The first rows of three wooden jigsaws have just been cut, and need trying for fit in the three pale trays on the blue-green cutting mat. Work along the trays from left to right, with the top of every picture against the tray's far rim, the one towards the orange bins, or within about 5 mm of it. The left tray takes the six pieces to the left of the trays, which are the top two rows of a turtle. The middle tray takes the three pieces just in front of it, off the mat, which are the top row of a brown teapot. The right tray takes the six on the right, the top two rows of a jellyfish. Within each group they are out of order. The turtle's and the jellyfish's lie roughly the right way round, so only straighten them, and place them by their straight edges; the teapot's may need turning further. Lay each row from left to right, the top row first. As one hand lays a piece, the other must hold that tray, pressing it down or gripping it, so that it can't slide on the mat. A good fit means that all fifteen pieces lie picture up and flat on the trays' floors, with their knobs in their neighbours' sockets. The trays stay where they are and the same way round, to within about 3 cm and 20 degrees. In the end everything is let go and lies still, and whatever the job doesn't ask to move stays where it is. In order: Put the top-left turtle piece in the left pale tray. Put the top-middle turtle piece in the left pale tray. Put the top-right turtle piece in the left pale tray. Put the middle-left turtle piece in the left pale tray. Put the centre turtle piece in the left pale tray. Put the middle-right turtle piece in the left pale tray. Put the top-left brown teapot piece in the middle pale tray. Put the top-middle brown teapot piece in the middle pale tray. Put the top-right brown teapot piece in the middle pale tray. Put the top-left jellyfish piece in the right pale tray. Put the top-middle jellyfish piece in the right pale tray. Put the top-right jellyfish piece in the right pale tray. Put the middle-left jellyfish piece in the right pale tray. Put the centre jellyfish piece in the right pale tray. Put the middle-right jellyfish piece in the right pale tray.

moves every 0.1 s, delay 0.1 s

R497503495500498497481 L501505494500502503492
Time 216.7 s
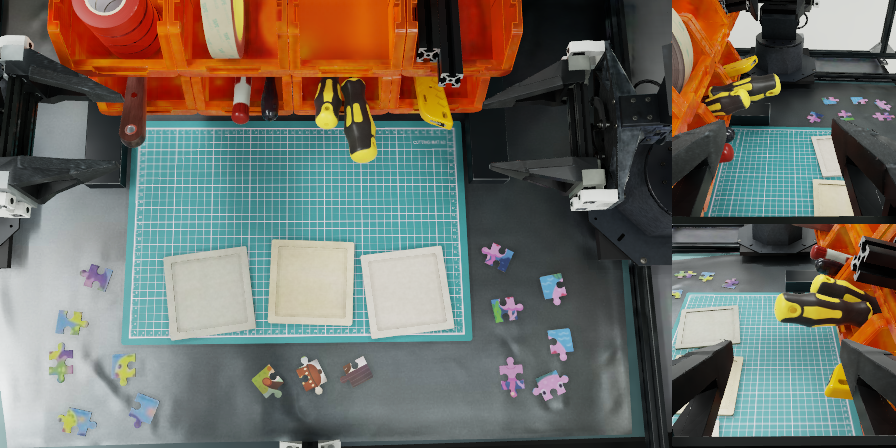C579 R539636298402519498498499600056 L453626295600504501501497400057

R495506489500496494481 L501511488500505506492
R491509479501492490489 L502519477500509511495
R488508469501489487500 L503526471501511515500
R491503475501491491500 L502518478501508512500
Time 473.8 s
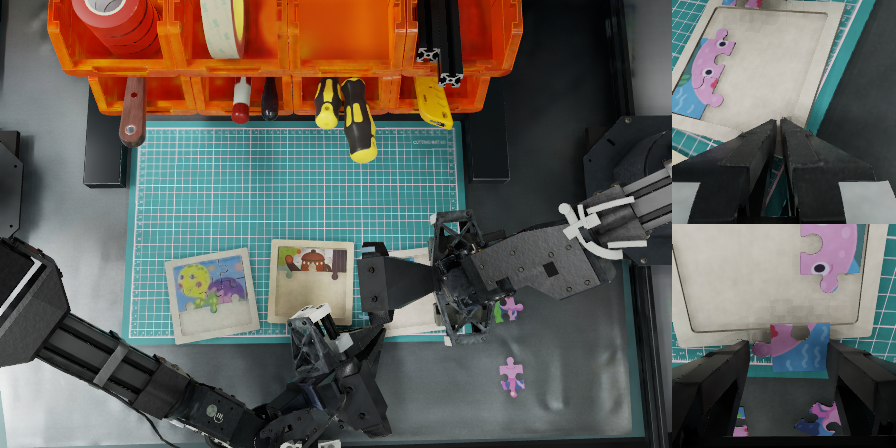C579 R540693269503600505490496599038 L519693253568552552543528414000

R485499506500500502500 L498505500
R486498505 L498506501
R488497504 L498505500
R490497504 L498506500
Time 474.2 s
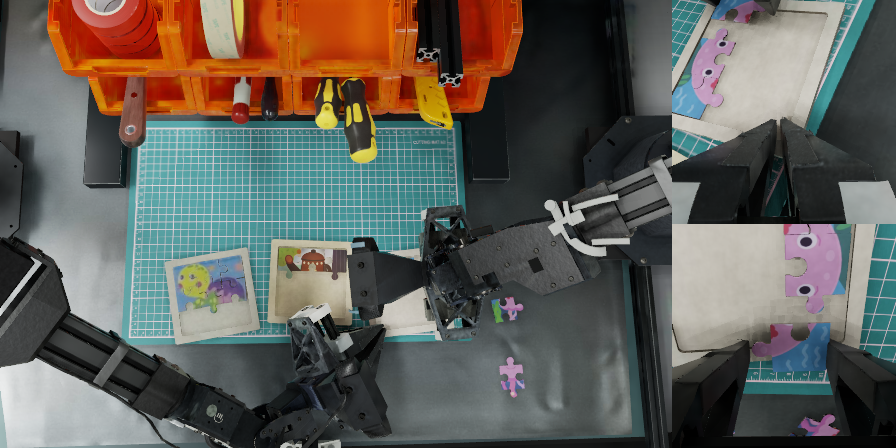C579 R538694270503600505490495599038 L519693253568552552543528414000

R490497503 L498505500
R491496503 L498505500
R492496502 L498505500
R492496502 L498505500
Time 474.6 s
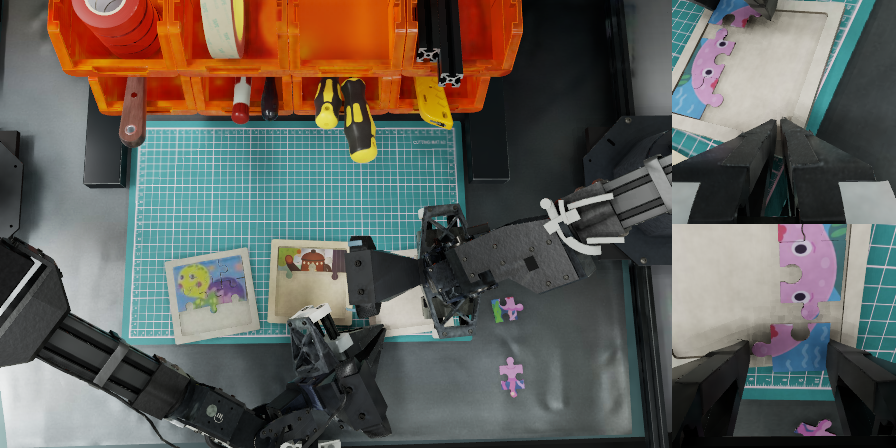C579 R538695270503600505490495599038 L519693253568552552543528414000

R492495502 L498505500
R493495502 L498505500
R494496501 L498505500
R496497500 L498505500
R497497500 L498506500
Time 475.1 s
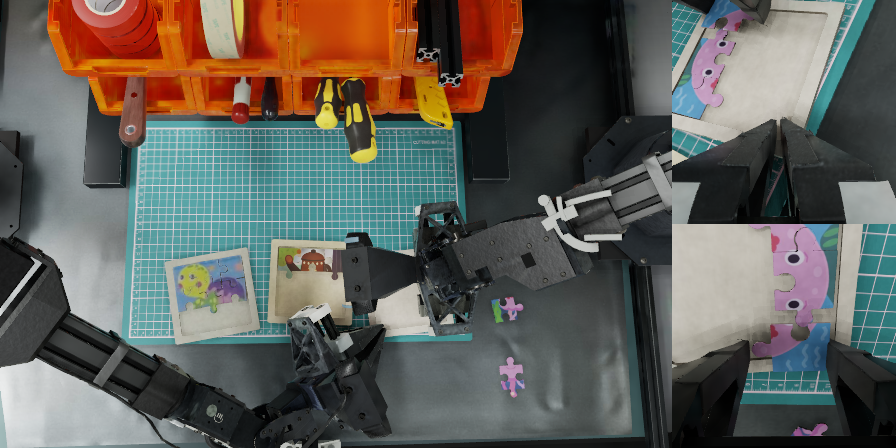C579 R536694271502600505490495599038 L519693253568552552543528414000

R498498500 L498505500
L498505500
L498505500
L498506500
L498505500
L498505500
L498505500
R500501501 L498505500
R501503502 L498505500
R500503502 L498505500
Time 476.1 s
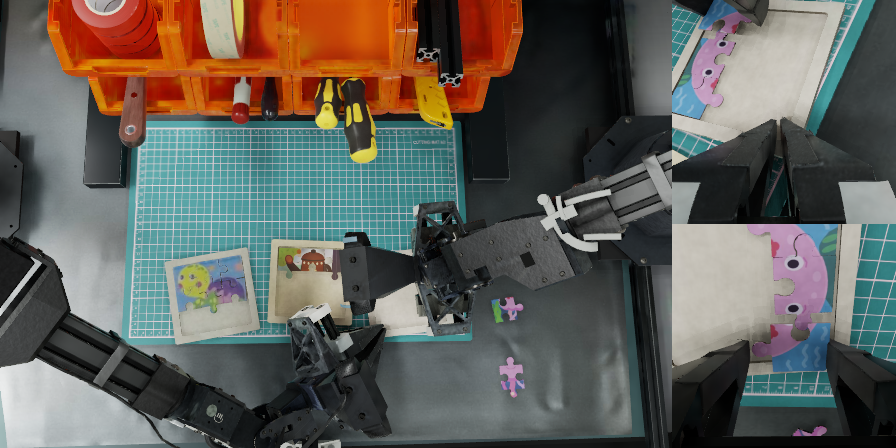C579 R536694271501600505490496599038 L519693253568552552543528414000

R501503503 L498505500
R502504503 L498505500
R502504502 L498506501
R503505502 L498505500
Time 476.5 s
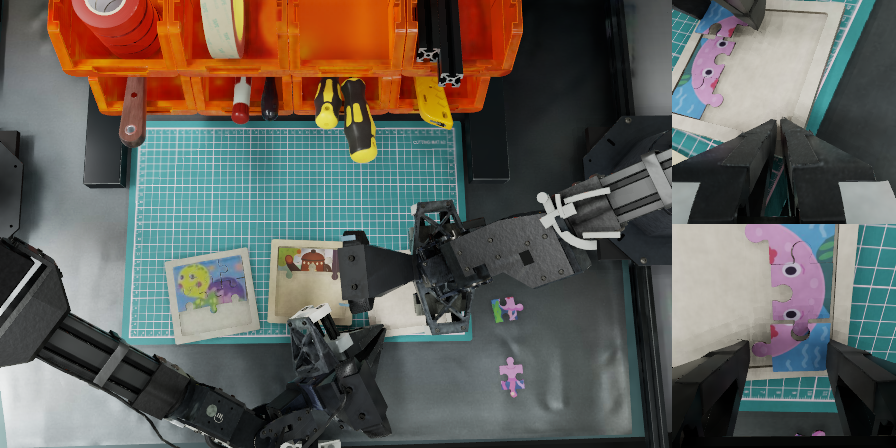C579 R535694271500600504490496599038 L519693253568552552543528414000

R503506502 L498505500
R504506502 L498505500
R504505502 L498505500
R504505502 L498505500
R505506502 L498505500
R504505502 L498505500
R505505502 L498506500
R503504502 L498505500
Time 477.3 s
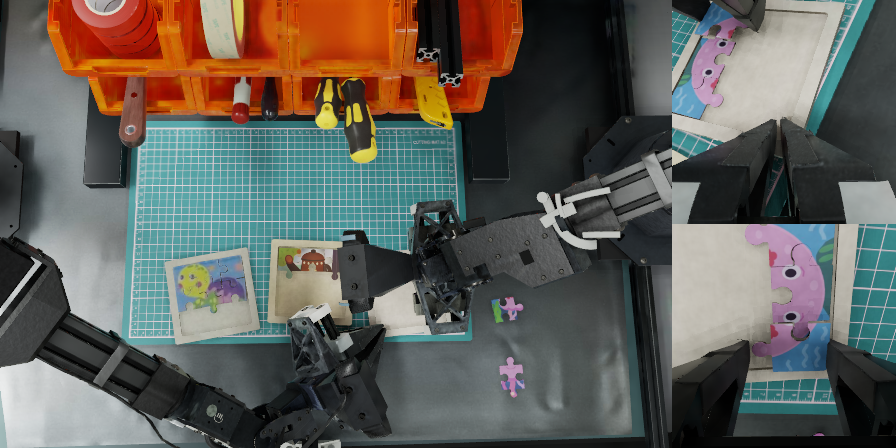C579 R535695271500600504490496599038 L519693253568552552543528414000

R503503502 L498505500
R502502502 L498505500
L498505500
L498505500
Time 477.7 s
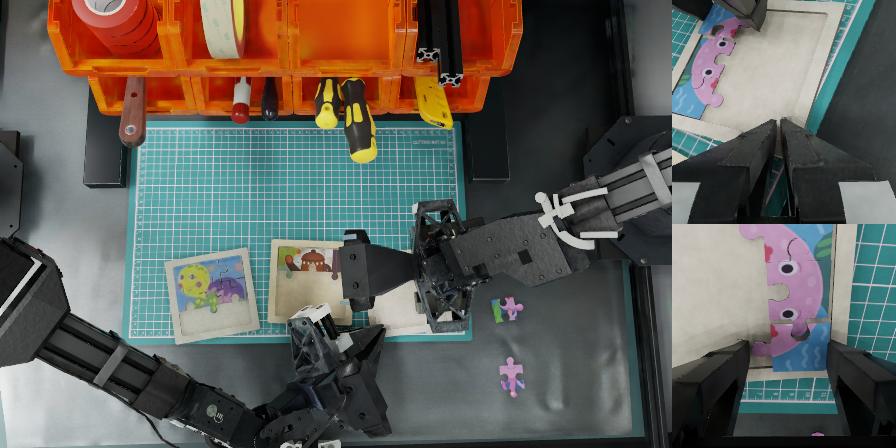C579 R536695272501600505490496599038 L519693253568552552543528414000

L498505500
L498506500
L498505501
L498506500
R500497499 L498505500
R499494499 L498506500
R500494497 L498506500
R499495495 L498506500
R499496494 L498505500
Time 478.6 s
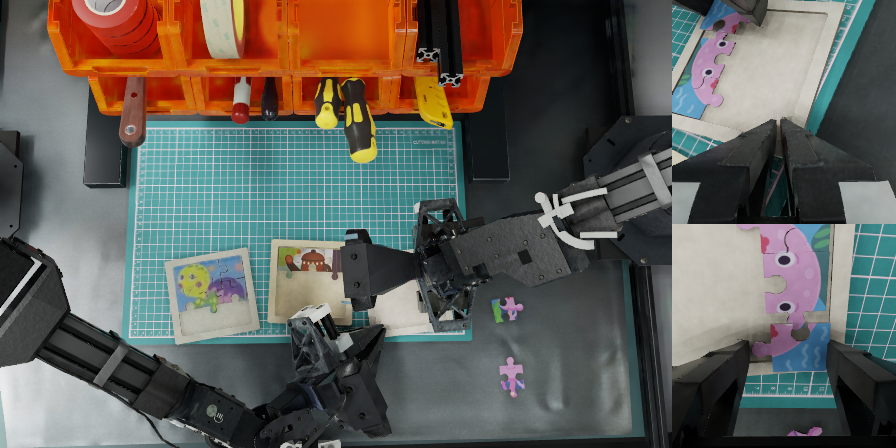C579 R537695272503600505490495599038 L519693253568552552543528414000

R499496493 L498505500
R498497495 L498505500
R497498497 L498506500
R497498498 L498505500
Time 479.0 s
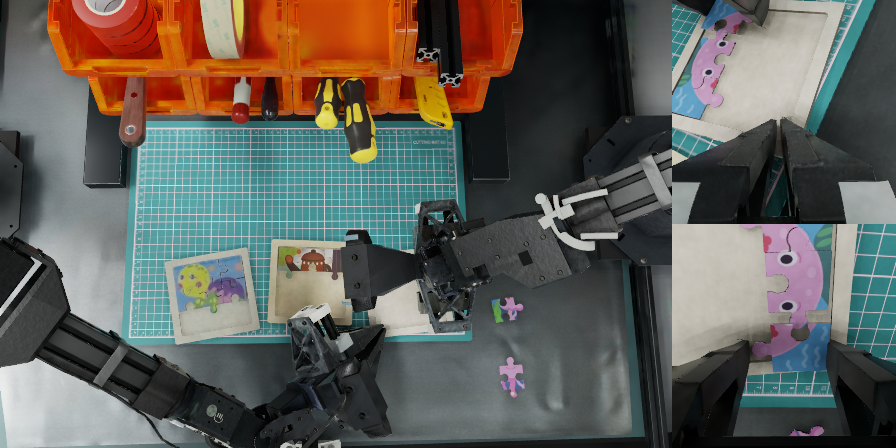C579 R537695272502600505491495599038 L519693253568552552543528414000

R497498498 L498506500
R497499499 L498505500
R497499500 L498505500
R496499499 L498506500
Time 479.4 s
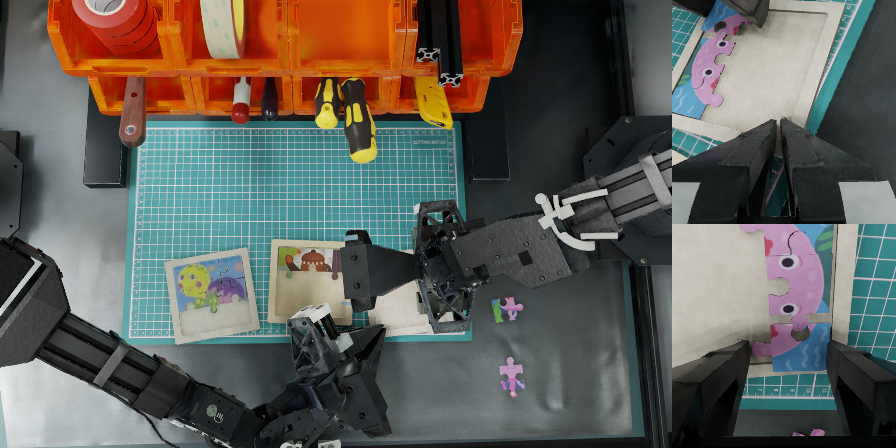C579 R536695271502600505490495599038 L519693253568552552543528414000

R497500499 L498506500
R497500500 L498506500
R497501499 L498505500
R497500499 L498506500
R498500499 L498505500
R498500499 L498506500
R498500499 L498505500
R498500500 L498506500
R498500500 L498506500
R498499499 L498505500
L498505500
L498506500
L498506500
L498505500
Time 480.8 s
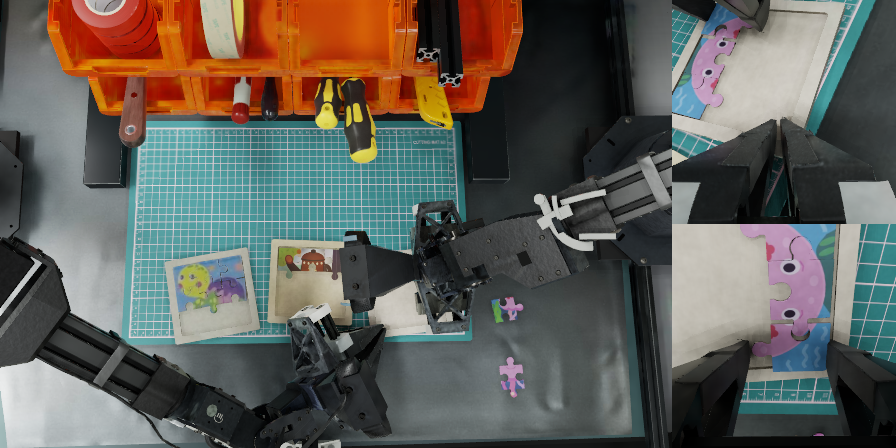C579 R536696271501600505490495599038 L519693253568552552543528414000

L498506500
L498506500
R499498500 L498506500
R499496500 L498505500
R499497500 L498505500
R499498500 L498506500
R498499500 L498506500
R498499500 L498506500
R498499500 L498506500
R498499499 L498506500
R498499499 L498505500
L498505500
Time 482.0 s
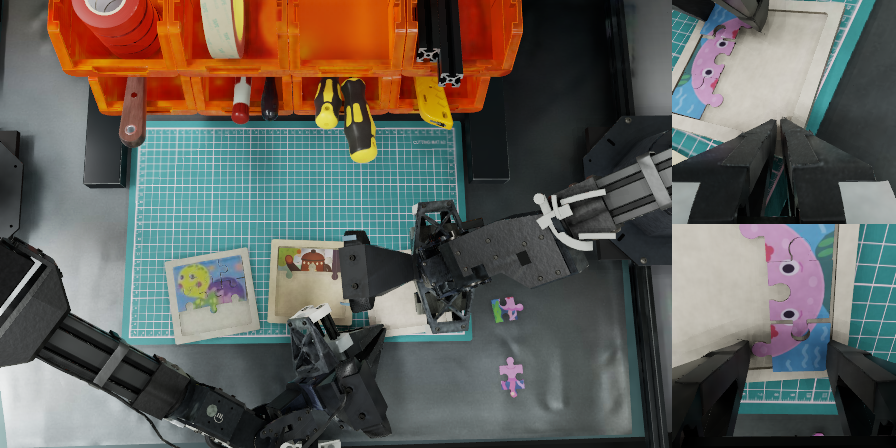C579 R536696271501600505490495599038 L519693253568552552543528414000

L498506500
L498506501
L498506500
L498505500
L498505500
L498506500
L498506500
L498505500
L498506500
R501499500 L498506500
R500498500 L498505500
R501499500 L498505500
L498505500
R500500500 L498505501
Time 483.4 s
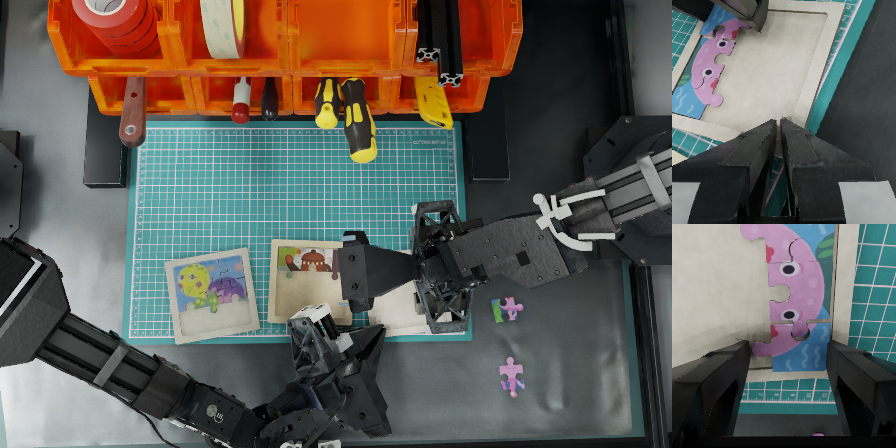C579 R535696271501600505490496599038 L519693253568552552543528414000

R500501500 L498506500
L498506500
L498505500
L498505500
L498505500
L498506501
L498506500
L498506500
L498505500
L498505500
L498506500
L498506500
L498506500
L498506500
R501499501 L498505500
R501497501 L498505500
R502498501 L498506500
R502499500 L498506500
R501499501 L498505500
R500500500 L498506500
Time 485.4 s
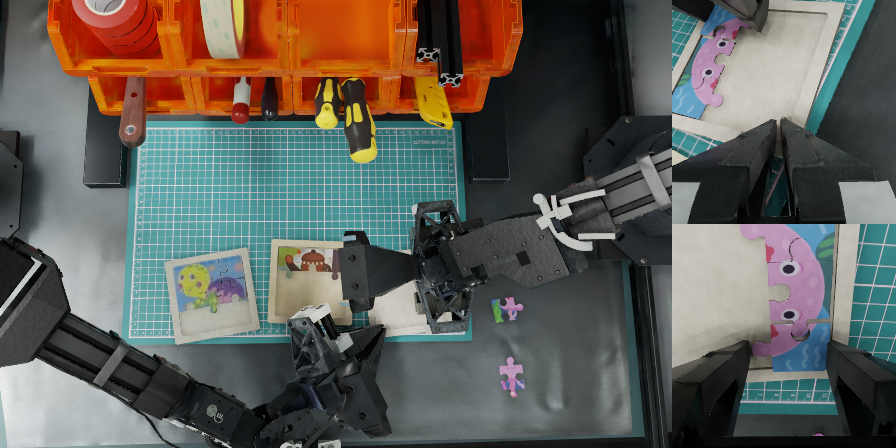C579 R536696271501600505490495599038 L519693253568552552543528414000

L498506500
L498506500
L498506500
L498505500
L498506500
L498506500
L498505500
L498505500
L498506500
L498506500
L498505500
L498506500
L498506500
R500499501500501501514 L498506500
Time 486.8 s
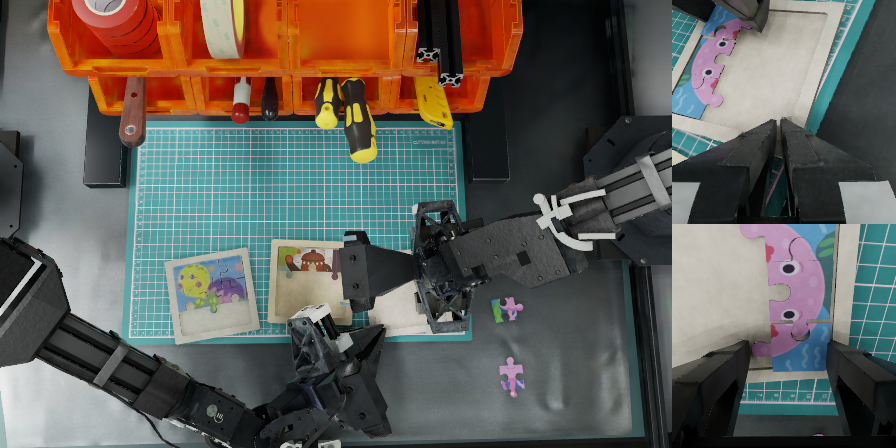C579 R536696271501600505490495599038 L519693253568552552543528414000

R500499500500500501509 L498506500
L498505500
L498506500
L498506500
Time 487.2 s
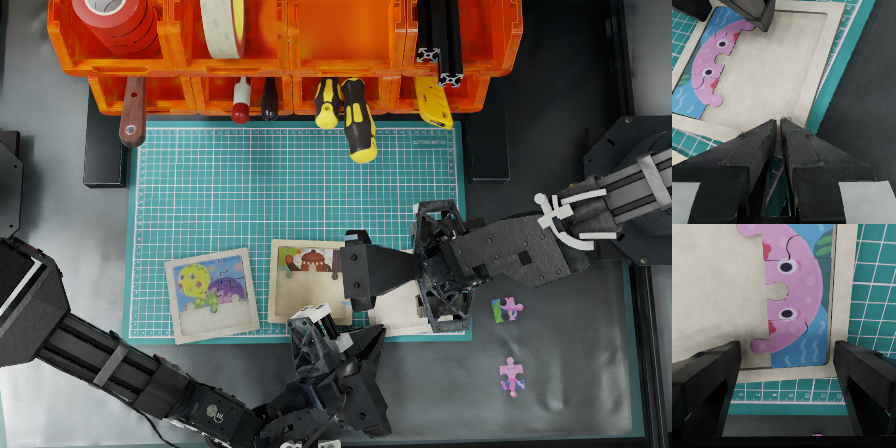C579 R536696272500600505490495599048 L519693253568552552543528414000

L498506500
L498506500
L498505500
L498505500
L498506500
L498506500
L498506500
L498506500
L498506500
L498506500
L498506500
L498506500
L498506500
L498505500
R500496500 L498505500
R500491500 L498505500
R506488496499500500494 L498506500
R513487492498499500494 L498506500
R525491487 L498505500
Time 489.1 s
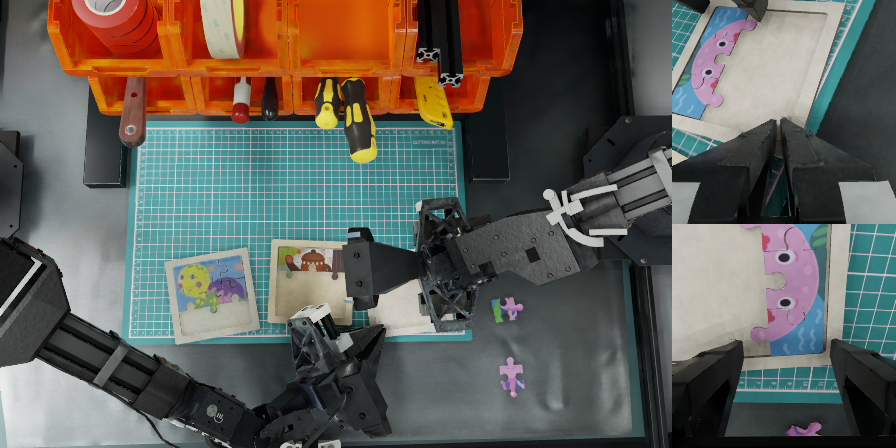C579 R537692271500600504491496599043 L519693253568552552543528414000

R534496482498499499500 L498505500
R531499484 L498506500
R531502484498498499500 L498506500
R530504486 L498505500
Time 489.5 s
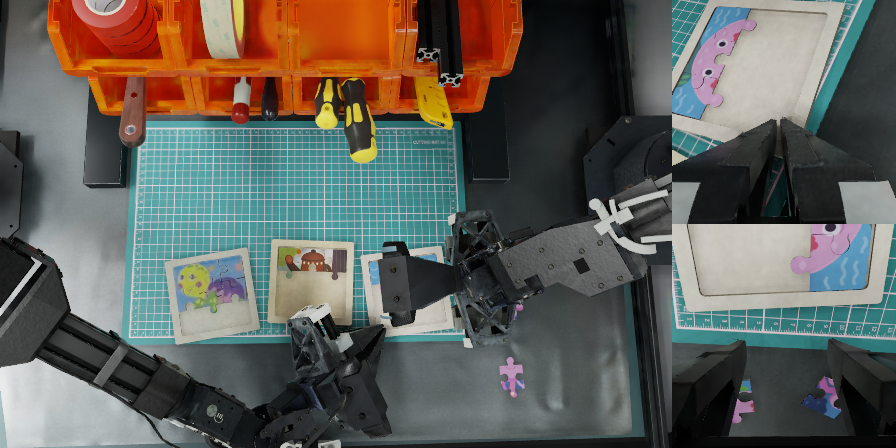C579 R548691266501600502490498599042 L519693253568552552543528414000

R529504486498499500500 L498506500
R520503490 L498506500
R515505492 L498506500
R514507494499499499500 L498505500
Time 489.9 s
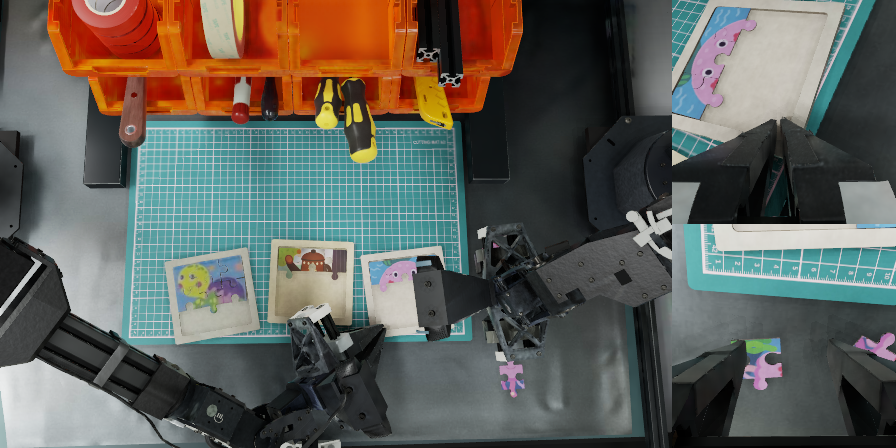C579 R555692263500600501489499599042 L519693253568552552543528414000

R515508493 L498506500
R513507494 L498506500
R511506494 L498506500
R510505495 L498506500
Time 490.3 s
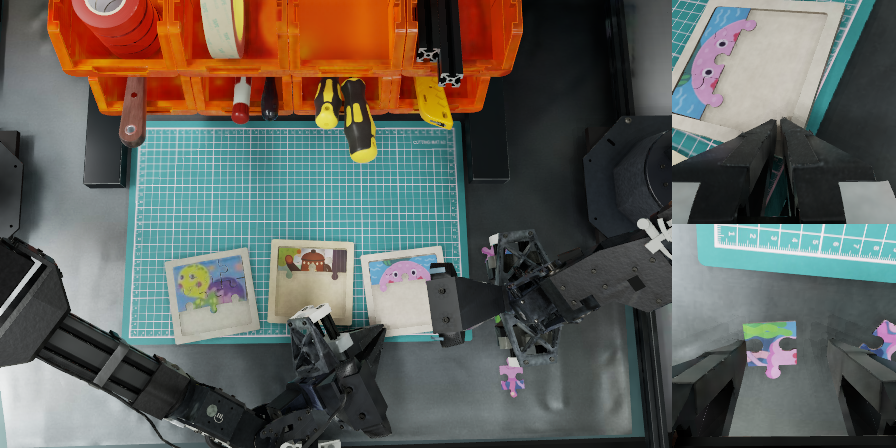C579 R559694261501600500489500599042 L519693253568552552543528414000

R509505496 L498506500
R509505496 L498506500
R508505496499500499500 L498506500
R506504497 L498505500
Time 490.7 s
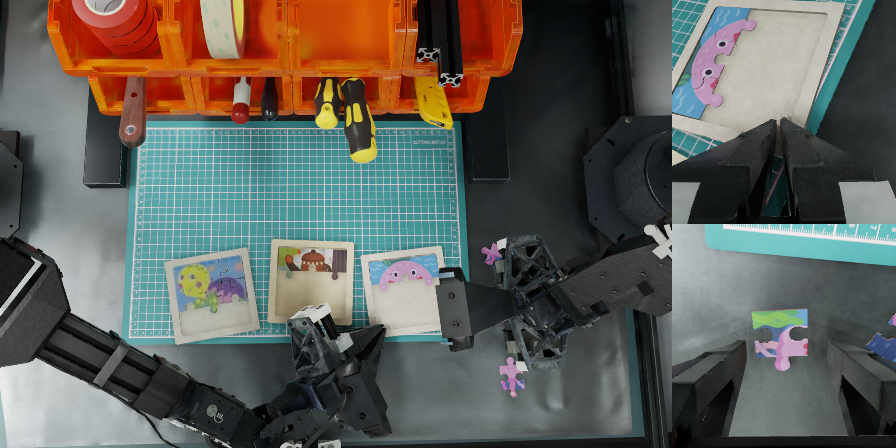C579 R562695260501600500489500599042 L519693253568552552543528414000

R504502498 L498505500
R502502499 L498506500
R502502499 L498506500
R502502499 L498505500
R502502499 L498506500
R502502500 L498505500
R501502500 L498505500
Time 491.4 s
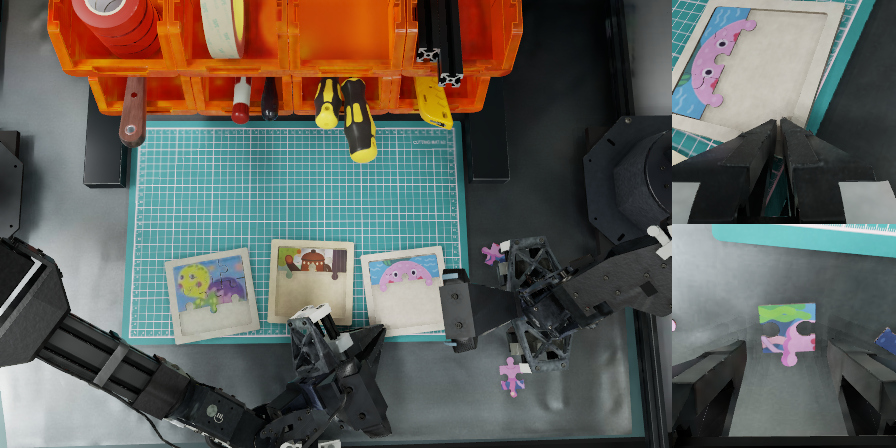C579 R562695259501600499489501599042 L519693253568552552543528414000

R501502500 L498506500
R501502500 L498505500
R501502501 L498506500
R501502501 L498505500
L498506500
L498506500
L498506500
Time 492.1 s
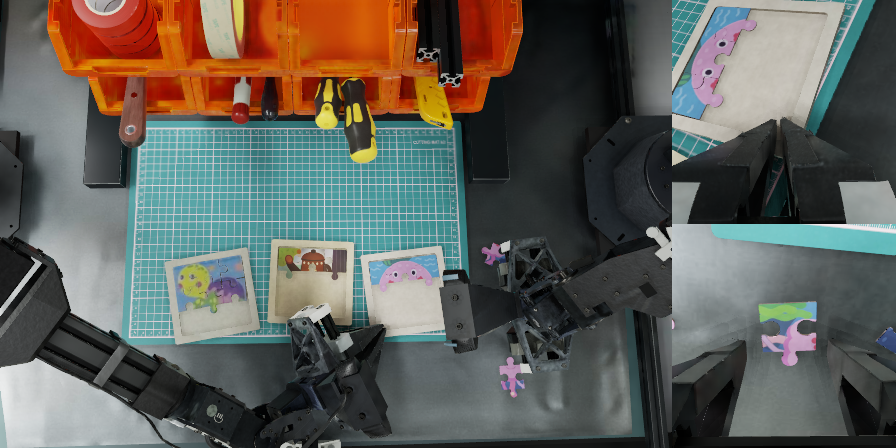C579 R563695259501600499489501599042 L519693253568552552543528414000

L498505500
R500504500500499500500 L498505500
R500508500 L498505500
R501509501 L498506500
R501507501 L498506500
R501504501 L498505500
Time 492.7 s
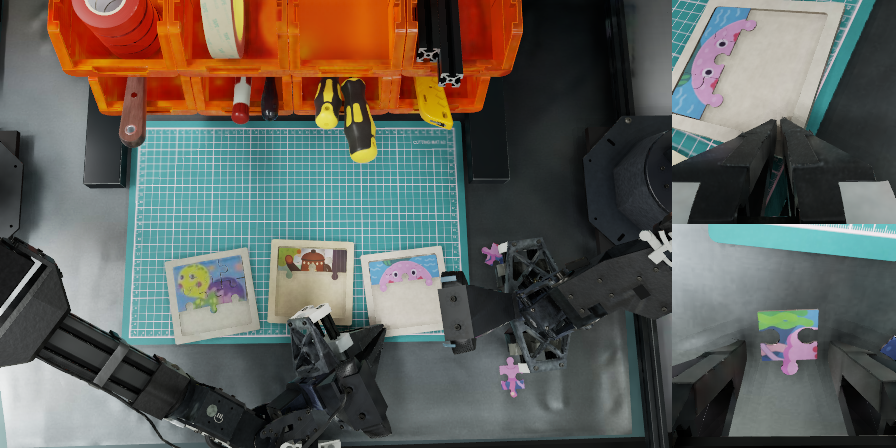C579 R563698260501600499488501599042 L519693253568552552543528414000

R501503501 L498505500
R501503501 L498506500
R501503501 L498506500
R501503501 L498506500
R501503501 L498505500
R501503501500499500482 L498506500
R501503501500499500482 L498506500
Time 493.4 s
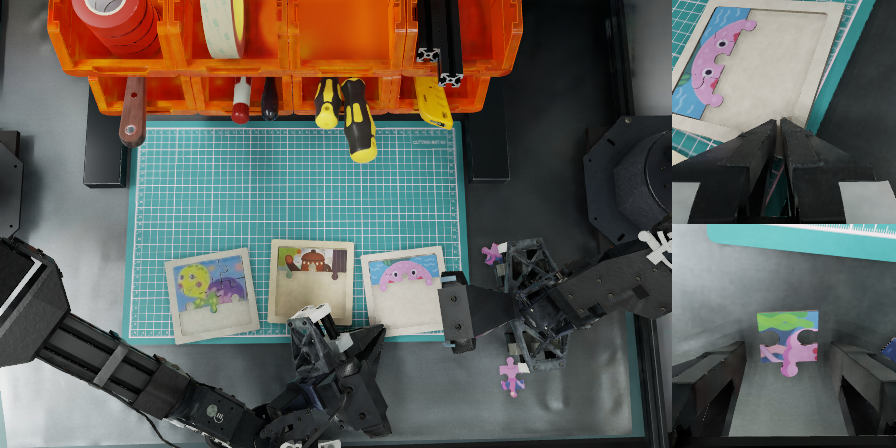C579 R563698260501600499487501599036 L519693253568552552543528414000

R501503500500500500488 L498505500
R502503500 L498505500
R502503500 L498506500
R502503500 L498506501
R502500500500500499506 L498506500
R502496500 L498506500
R500492507 L498506500
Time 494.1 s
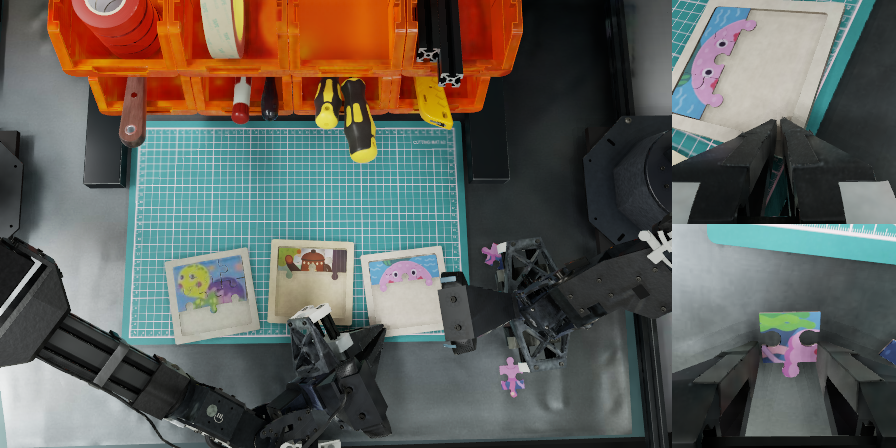C579 R563698260501600499487501599028 L519693253568552552543528414000

R497487513501501500500 L498506500
R481483515502502501500 L498505500
R468481513503503502500 L497506500
R463481509502502503500 L498506500
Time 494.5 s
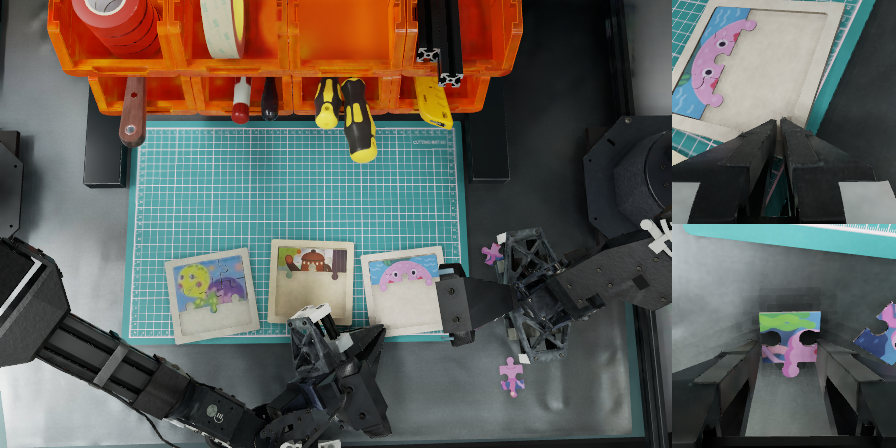C579 R560694264502600502487498599028 L519693253568552552543528414000

R460488503502502502500 L498506501
R457493498502502501500 L498505501
R454495495503502501500 L497506500
R467495497 L498506500
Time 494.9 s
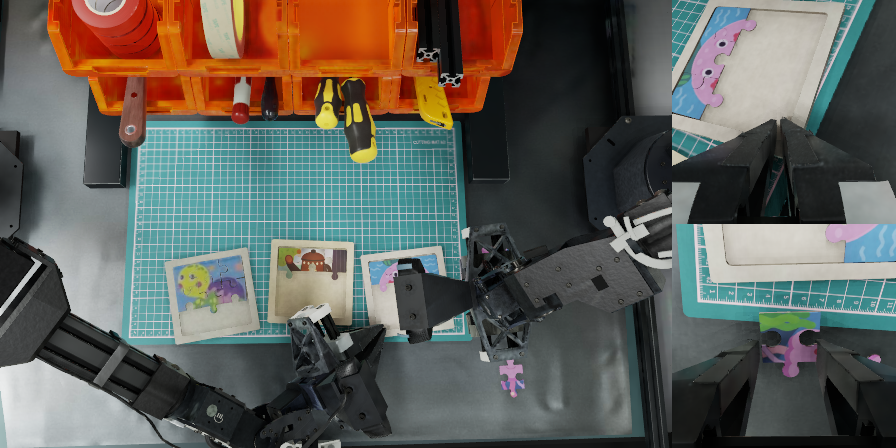C579 R547692263502600505488495599028 L519693253568552552543528414000

R467498497502502502500 L498506501
R464500498502502502500 L498506501
R463500498501502502500 L498506500
R467499499501502502500 L498506500
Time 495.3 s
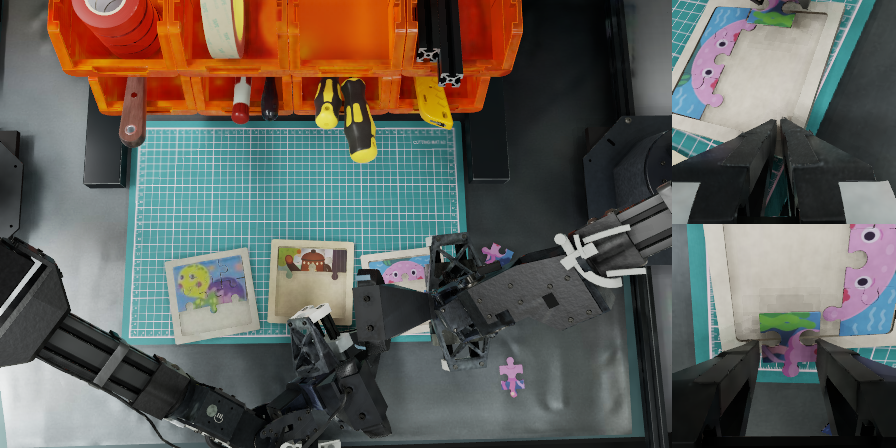C579 R537693262502600507489493599028 L519693253568552552543528414000

R477497500 L498505500
R480497501 L498506500
R481497502 L498505500
R480498503501502502500 L498506500
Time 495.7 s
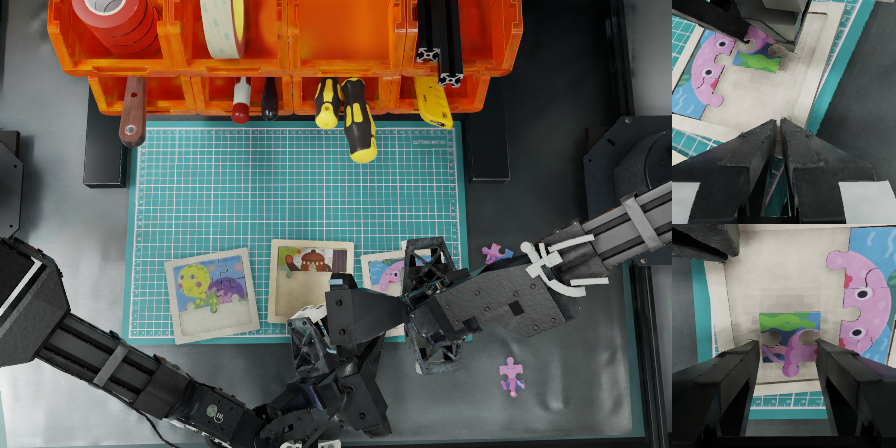C579 R531694261502600508489492599028 L519693253568552552543528414000

R482497503 L498506500
R484496502 L498506500
R485496502 L498505500
R485496503 L498505500
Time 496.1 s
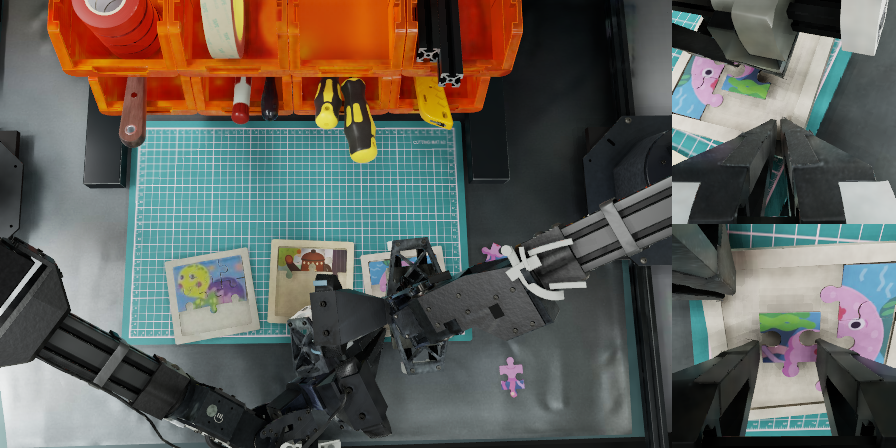C579 R528695261502600509489491599028 L519693253568552552543528414000

R487495503 L498506500
R489496504 L498505501
R491495503 L498506500
R491495503 L498505500
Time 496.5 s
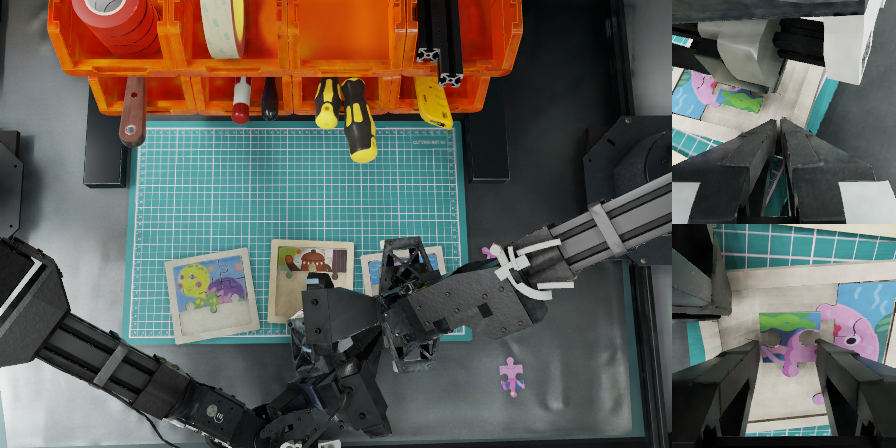C579 R526696262502600510490491599028 L519693253568552552543528414000

R491494502 L498505500
R492494502 L498506500
R492493502 L498506500
R492493502 L498506500
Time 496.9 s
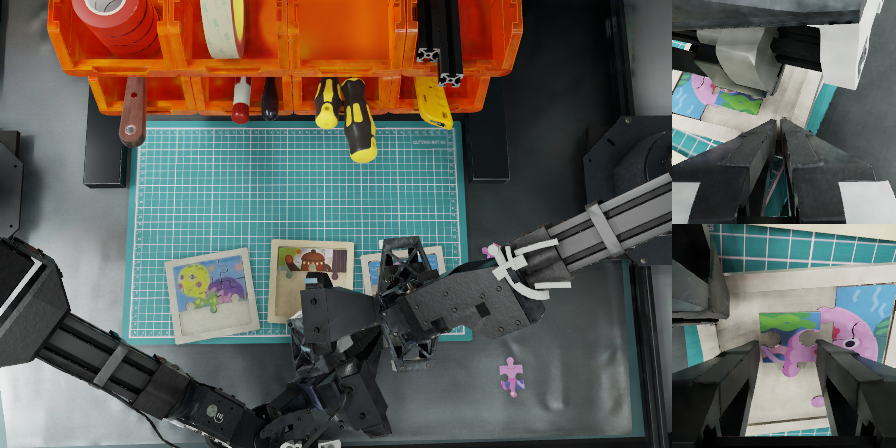C579 R526696262502600510490491599028 L519693253568552552543528414000

R494495502 L498506500
R496496501 L498506500
R498496500 L498505500
R498496499 L498506500
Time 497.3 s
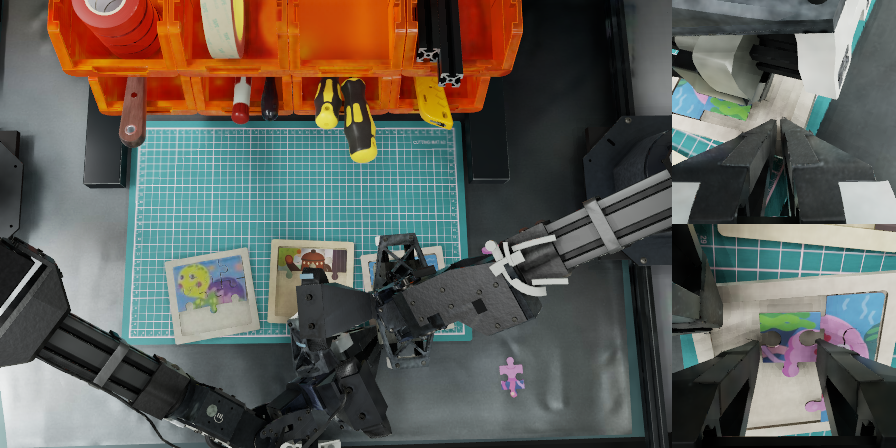C579 R524695263501600509491491599028 L519693253568552552543528414000

R499497499 L498506500
R500497500 L498506500
R500498500 L498505500
R500498500 L498505500
L498506500
L498506500
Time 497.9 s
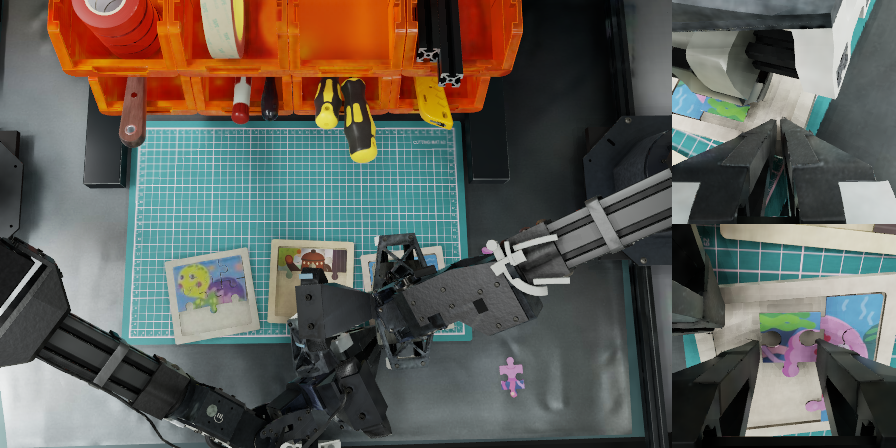C579 R524694263500600509491491599028 L519693253568552552543528414000

L498505500
L498506500
L498506500
L498506500
R500502502 L498505500
R498503503 L498505500
R498504504 L498506500
R498503503 L498505500
R499504502 L498505500
R499505501 L498506500
